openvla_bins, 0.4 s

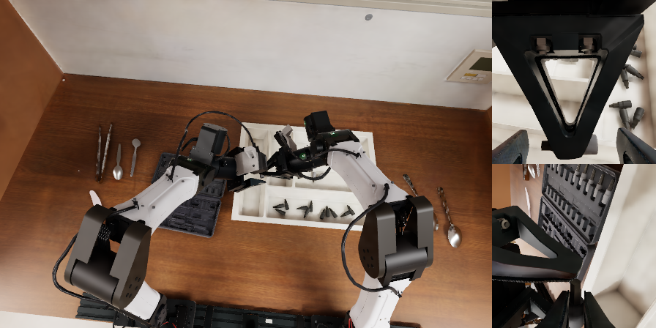R 49 20 773, -84 27 47, 53 22 82, 11. L 38 22 770, 81 11 58, 11 94 -32, 58. Camera 845, 2 -43 -90

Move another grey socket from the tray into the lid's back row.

128 128 128 128 128 128 13 128 128 128 128 128 128 158
